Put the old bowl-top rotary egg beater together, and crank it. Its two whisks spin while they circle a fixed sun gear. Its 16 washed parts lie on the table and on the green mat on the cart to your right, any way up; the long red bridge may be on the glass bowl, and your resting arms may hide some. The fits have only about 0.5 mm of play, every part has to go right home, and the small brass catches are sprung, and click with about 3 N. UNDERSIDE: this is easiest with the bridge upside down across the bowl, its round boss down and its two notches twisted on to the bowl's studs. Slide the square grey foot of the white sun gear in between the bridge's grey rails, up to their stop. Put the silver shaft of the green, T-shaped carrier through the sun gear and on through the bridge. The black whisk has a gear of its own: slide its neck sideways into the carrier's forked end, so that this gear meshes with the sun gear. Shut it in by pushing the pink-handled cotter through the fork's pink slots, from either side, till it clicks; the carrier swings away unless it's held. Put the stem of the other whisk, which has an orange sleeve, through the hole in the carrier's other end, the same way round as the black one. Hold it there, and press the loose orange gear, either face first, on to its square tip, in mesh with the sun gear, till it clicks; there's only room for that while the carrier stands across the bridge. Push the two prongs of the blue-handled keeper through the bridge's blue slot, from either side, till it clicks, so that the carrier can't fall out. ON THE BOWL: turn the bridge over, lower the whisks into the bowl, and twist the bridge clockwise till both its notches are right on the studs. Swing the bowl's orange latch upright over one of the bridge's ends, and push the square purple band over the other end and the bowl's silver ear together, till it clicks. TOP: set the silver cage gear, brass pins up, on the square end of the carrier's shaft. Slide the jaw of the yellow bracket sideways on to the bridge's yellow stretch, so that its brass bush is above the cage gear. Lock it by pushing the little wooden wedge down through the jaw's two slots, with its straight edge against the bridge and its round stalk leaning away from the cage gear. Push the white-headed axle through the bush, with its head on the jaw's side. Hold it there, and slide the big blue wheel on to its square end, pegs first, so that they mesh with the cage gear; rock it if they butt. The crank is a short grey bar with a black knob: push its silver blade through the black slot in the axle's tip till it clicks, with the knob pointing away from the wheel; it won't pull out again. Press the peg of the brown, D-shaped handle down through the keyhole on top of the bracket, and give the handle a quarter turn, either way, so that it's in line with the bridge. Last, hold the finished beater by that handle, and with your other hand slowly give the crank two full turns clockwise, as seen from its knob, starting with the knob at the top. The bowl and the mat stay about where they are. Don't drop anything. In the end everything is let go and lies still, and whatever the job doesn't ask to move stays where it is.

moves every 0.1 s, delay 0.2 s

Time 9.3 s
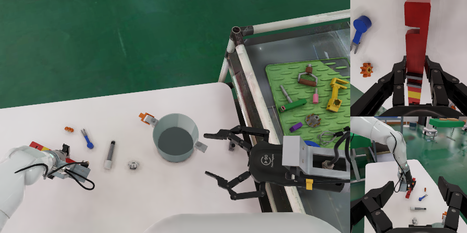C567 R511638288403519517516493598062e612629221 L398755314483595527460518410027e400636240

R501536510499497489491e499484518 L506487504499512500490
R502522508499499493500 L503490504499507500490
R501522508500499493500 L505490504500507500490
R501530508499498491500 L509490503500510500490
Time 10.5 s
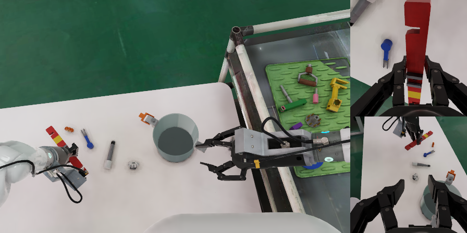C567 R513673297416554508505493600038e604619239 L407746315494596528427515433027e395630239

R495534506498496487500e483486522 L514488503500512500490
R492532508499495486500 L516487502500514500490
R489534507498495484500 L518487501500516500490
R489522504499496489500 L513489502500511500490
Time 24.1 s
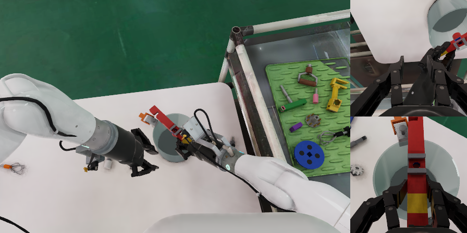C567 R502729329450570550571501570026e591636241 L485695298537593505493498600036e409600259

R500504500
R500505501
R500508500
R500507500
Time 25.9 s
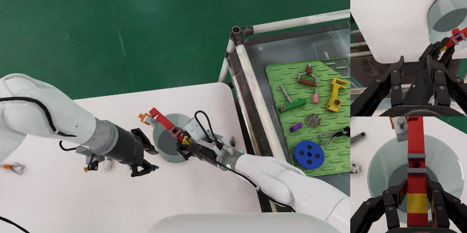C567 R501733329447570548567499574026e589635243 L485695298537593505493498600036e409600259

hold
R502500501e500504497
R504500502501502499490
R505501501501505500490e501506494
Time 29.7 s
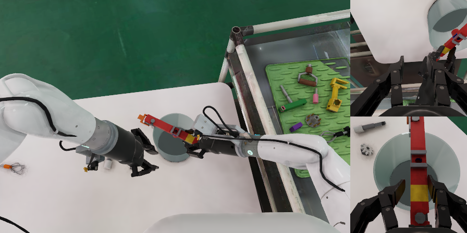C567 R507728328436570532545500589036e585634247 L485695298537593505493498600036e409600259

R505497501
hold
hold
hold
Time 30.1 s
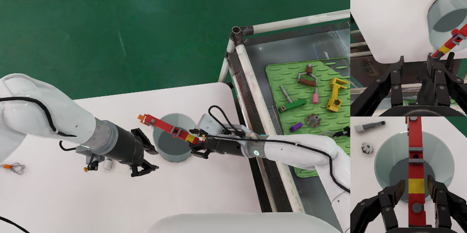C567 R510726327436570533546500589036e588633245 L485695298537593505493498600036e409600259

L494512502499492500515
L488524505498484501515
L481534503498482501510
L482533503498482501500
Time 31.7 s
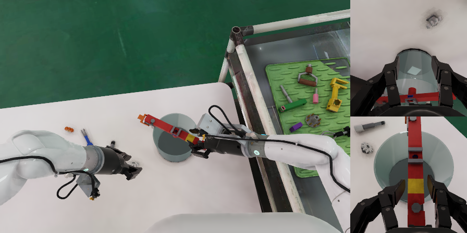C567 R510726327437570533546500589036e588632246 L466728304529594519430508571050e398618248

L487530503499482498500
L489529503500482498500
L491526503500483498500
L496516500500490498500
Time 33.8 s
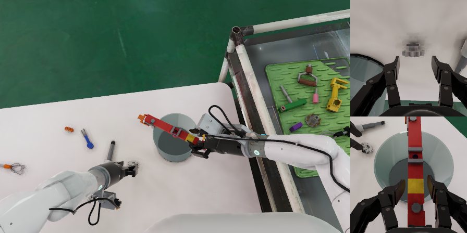C567 R510726327437570533546500589036e588632246 L458753309520591537403513518050e400638238

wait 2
L501502500
L503504500502499500500
L503508502
L504510502
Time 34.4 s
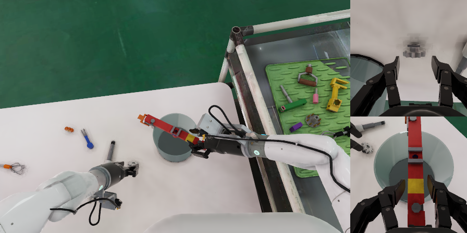C567 R510726327437570533546500589036e588632246 L458754310519590538403514518050e400638238

L502508504
L502505501
L501505501
L501506502
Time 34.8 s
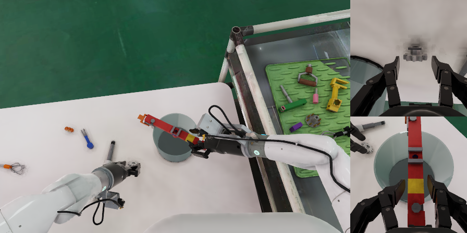C567 R510726327437570533546500589036e588632246 L459757311519590539402513517050e402641237

L502507501
L502508500
L501505499
L500503499
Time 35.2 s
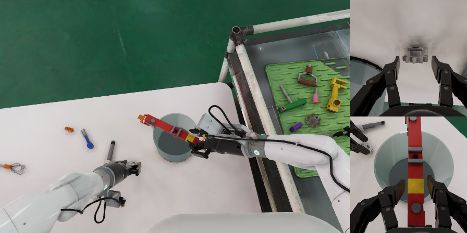C567 R510726327437570533546500589036e588632246 L460759312519590540402513517050e404642238

L501501499499501500460
L500501499499501500460
L500499500500500500460
L499499501501500501461
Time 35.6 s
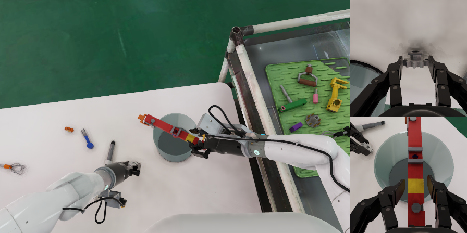C567 R510726327437570533546500589036e588632246 L460760312520590539403514518040e404642238

L499500500500500501461
L499501498
hold
hold
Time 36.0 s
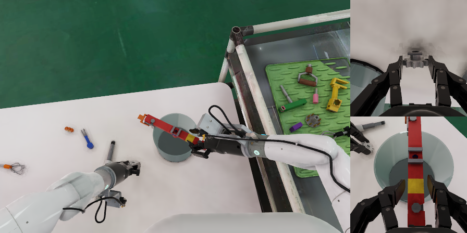C567 R510726327437570533546500589036e588632246 L460760312519590539402513518040e404642238

hold
hold
hold
hold
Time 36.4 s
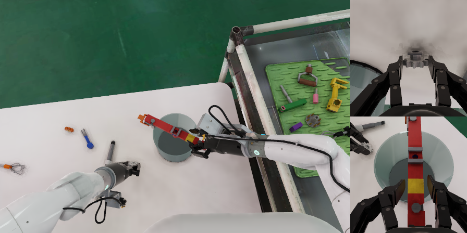C567 R510726327437570533546500589036e589632245 L460760312519590539402513517040e404641238

R509489495 L501483501500502498490
R519479491 L502467501499504496490
R519484495497504501464 L502461505501506493490
R512496499492507501464 L504464507503508491490
R501500499491506502476 L506470506503507491490
R498499501491506502495 L510470510505506491490
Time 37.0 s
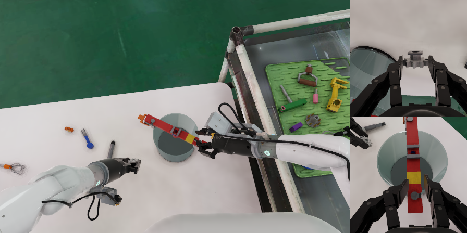C567 R515721325437571532549504587015e594629244 L462748312529588537406519526040e398635238

R497500500490507502500 L514469511507506491490
R497500500491507502500 L513469513507505491490
R497500501491507502500 L517470514508505492490
R498501500490507502500 L518471515509504492490
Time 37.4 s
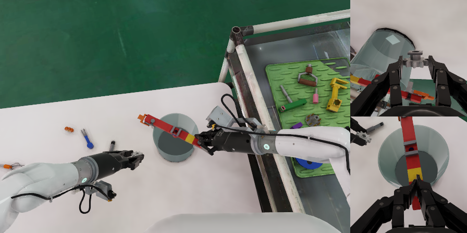C567 R515721325438573529557517580000e591626247 L467736315543581540412527539040e391630235

R497500500491507502500 L520472515509504493490
R496499500491508502500 L520476514509503493490
R497500500490508501500 L523476516511503493490
R497500501491507501500 L521479514510502494490
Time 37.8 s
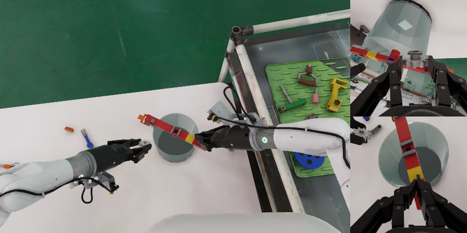C567 R516722325440576525565529570000e588625251 L475724322554571547418529550040e389630232

R496504500493506501500 L523480515512501494490
R497510499494505501500 L525479517514501494490
R498510499496503501500 L523485512511500495490
R496505499 L523487515512497496490
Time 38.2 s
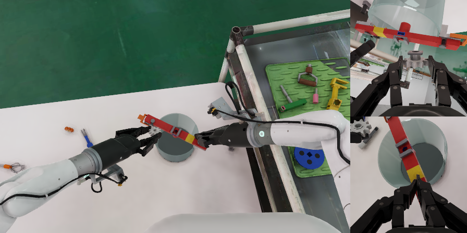C567 R516723326442578522572537559000e584623254 L484715328560557556423525558040e390635229

R495501499 L525488518516497498490
R497500499 L523492509512499499490
R498500499 L522500511510495502490e550563459
R498500499 L523503520513490506490e577576447
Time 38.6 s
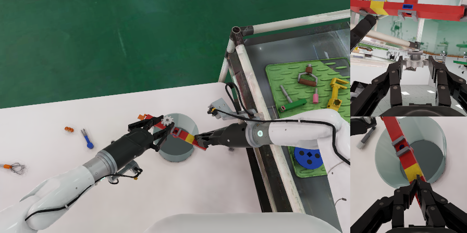C567 R516725325442578522573538557000e581624255 L494709335562543566423517561040e397645226

R498500500 L513512513509490505490e565560456
L499530512509491505490e539531477
L498533508510496502490e512504505
L504526502509500500490
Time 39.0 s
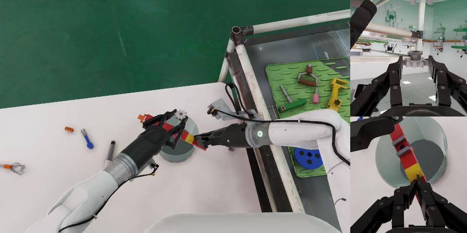C567 R515725325442578522573539557000e581624255 L503708340557535575419507558040e412660218

L503508505508501500490
L503505504504501499490e506495515
L502508502e505496512
L499509502
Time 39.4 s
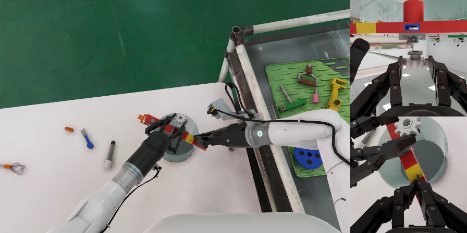C567 R515725325441578522573539557000e581624255 L504718341556528578418500558040e417661221

L500507501
L500505501
L500505500
L501506500
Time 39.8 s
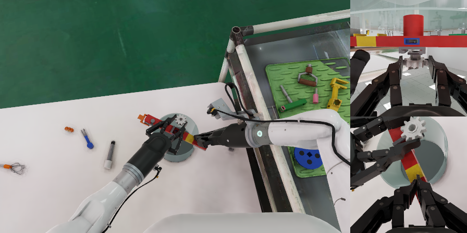C567 R515725325441578522573539557000e580624255 L503722341556528578418501558040e418660224

L501505501
hold
hold
hold
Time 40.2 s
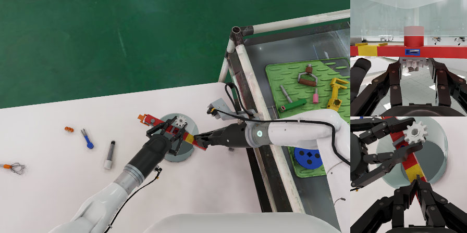C567 R515725325441578522573539557000e580624255 L503724341556528578418501558040e420661225

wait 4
R500502499
R499504499
R499505499
R499505501499501500500
R500506501
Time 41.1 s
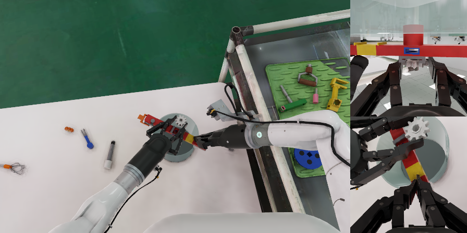C567 R515726324441578521572539557000e580625255 L503724341556527579418500558040e421661225

R499506500
R501505499
R501504498
R502504498
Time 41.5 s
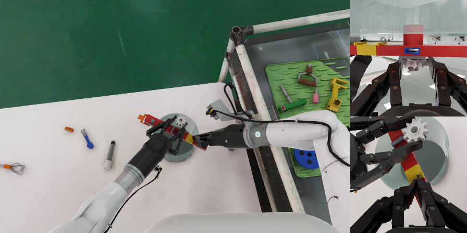C567 R514727326441578522573540556000e578625255 L503724341556527579418500558040e421661225

R502504498
R502504498
R502504498
R502504497
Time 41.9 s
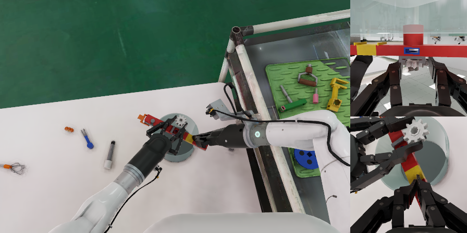C567 R514727326441578522573540556000e578625255 L503724341556527579418500558040e421661225

R502504497
R503504497
R505504498
R504504498
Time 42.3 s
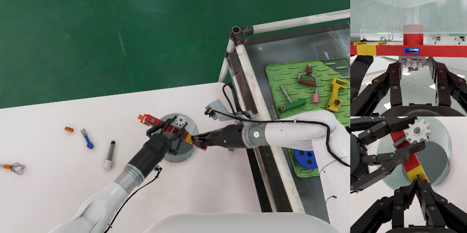C567 R513727325440577521572540556000e578626255 L503724341556527579418500558040e421661225

R504504499 L498500498
R504504499 L497500496502500500490
R504504499 L496501494
R504504499 L496505491501500500490
R504503499 L497504492
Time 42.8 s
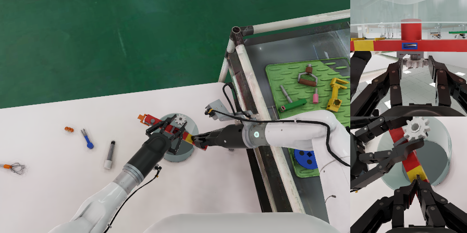C567 R513727325440577521572540556000e577626255 L503723341556525579418499558040e420661225

R504503499 L496504495
R504504498 L497504494
R504504498 L497504494
R504504499 L495504493
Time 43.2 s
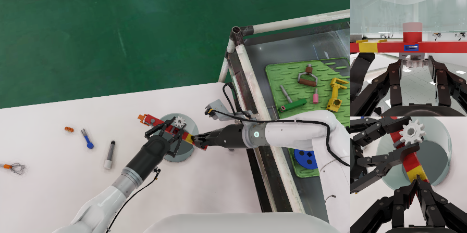C567 R513727325440577521572540556000e577626256 L502723339556524579419499558040e420661223

R504504499 L493504493
R504504499 L494505493
R504503499 L494506492
R504503499 L494506491
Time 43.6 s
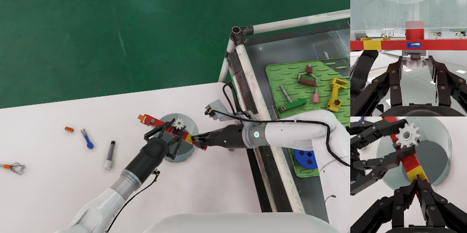C567 R513727325440577521572540556000e577626256 L502722338556524579419499558040e419662222

R504504499 L494506492
R504504499 L493506493
R504504499 L493506492
R504503499 L493506492
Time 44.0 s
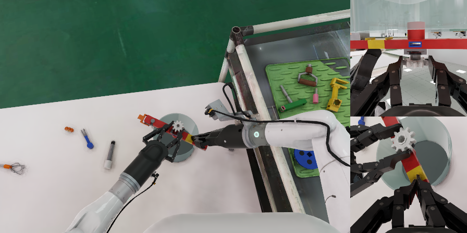C567 R513727325440577521572540556000e577626255 L501722335556524579419499558040e417662220

R505504499 L495506495
R504504499 L496506497
R504503499 L497506498
R504503499 L497506498
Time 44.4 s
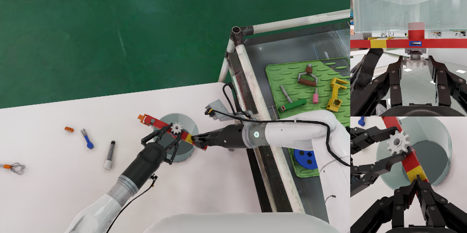C567 R513727325440577521572540556000e577626256 L500722334556524579419499558040e416662218

R504504499 L497505497
R504504499 L497505498
R504504499 L497505498
R504504499 L498505498
R504504499 L498505499
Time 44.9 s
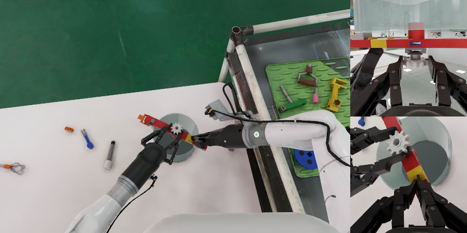C567 R513727325440577521572540556000e577626256 L500722334556524579418499558040e416662218

R504503499 L499502501500499500490
R504503499 L501499503
R504504499 L503499507
R504504499 L505500509
R504503499 L505500507
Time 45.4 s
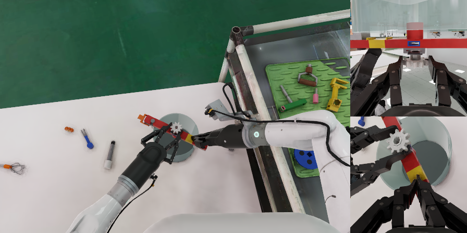C567 R513727325440577521572540556000e577626255 L500722334555524580418499557040e416662218

R504503499 L505500506
R504504499 L505500507
R504504499 L506500507
R504504499 L504500504
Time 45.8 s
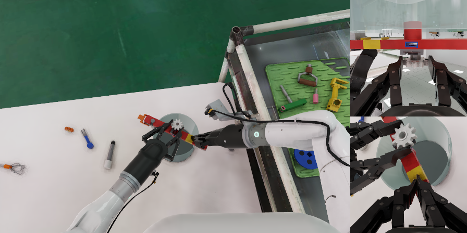C567 R513727325440577521572540556000e577626256 L501722338555524580418500557040e418662221

R504504499 L504501503
R504503499 L504502503
R505504499 L504501502
R504504499 L503499502
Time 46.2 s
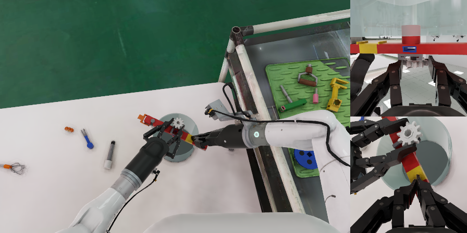C567 R513727325440577521572540556000e577626256 L501724339555525580418500557040e420662222

R504503499 L502498502
R504503499 L502497502
R504504499 L502496502
R504504499 L502496502
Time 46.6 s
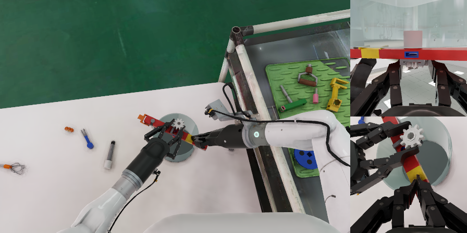C567 R513727325440577521572540556000e577626256 L502725339555525580418500557040e422662223

R504504499 L502496502
R504503499 L502496502
R504503499 L502496502
R504504499 L501496502
R504504499 L501497502
R504504499 L501498501
R504503499
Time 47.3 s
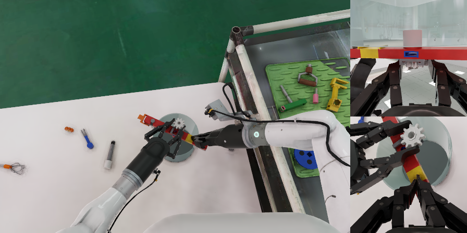C567 R513727325440577521572540556000e577626256 L502725339555525580418499557040e422662223

R504503499
R504504499 L501498499502500498490
R504504499 L501497498503500497490
R504504499 L502498498
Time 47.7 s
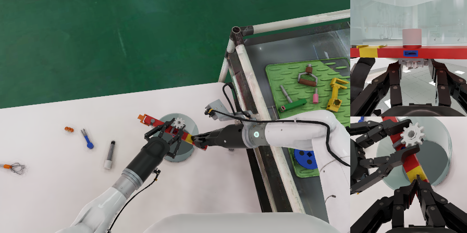C567 R513727325440577521572540556000e577626256 L502724339555524580418499557040e422662223

R504503499 L501499498
R504503499
R504504499
R504504499
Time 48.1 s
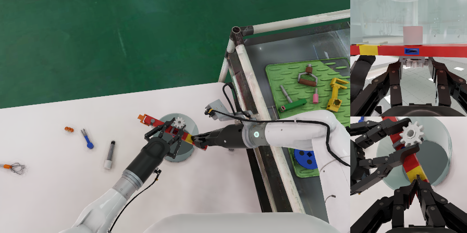C567 R513727325440577521572540556000e577626256 L502724339556521580418499557040e424663224

R504504499
R504503499 L499502499
R504503499
R504504499
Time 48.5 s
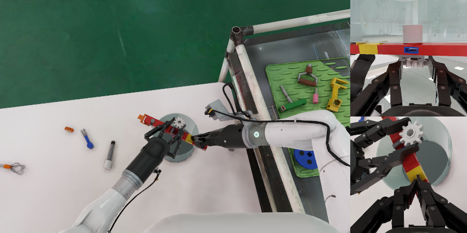C567 R513727325440577521572540556000e577626256 L502723339556521580418499557040e424663224

R504504499
R504504499
R504503499
R504503499 L500502499499499500490
